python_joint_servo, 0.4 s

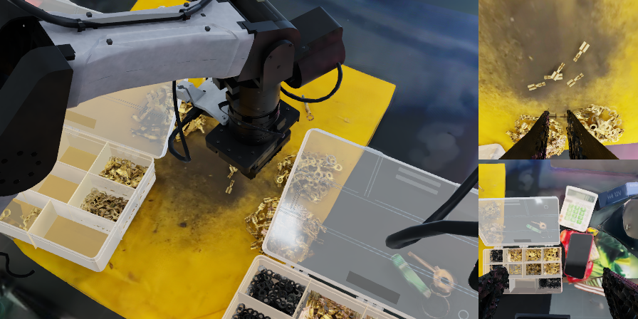R joints -14 78 99 -83 -7 -13, 281 -276 306, 47 1 -88, 1 -100 0, 94. L joints -25 128 105 -67 0 -107, 390 49 44, 0 1 -100, 99 -16 0, 20. Camera 18 -161 739, 45 28 -85, 52 -86 -1
right.servo_j([-0.241, 1.357, 1.725, -1.454, -0.117, -0.228])
right.gripper.move(0.094)
left.servo_j([-0.443, 2.230, 1.825, -1.168, -0.002, -1.861])
left.gripper.move(0.020)

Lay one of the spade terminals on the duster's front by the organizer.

left.servo_j([-0.479, 2.013, 1.617, -1.179, 0.000, -1.808])
left.gripper.move(0.015)
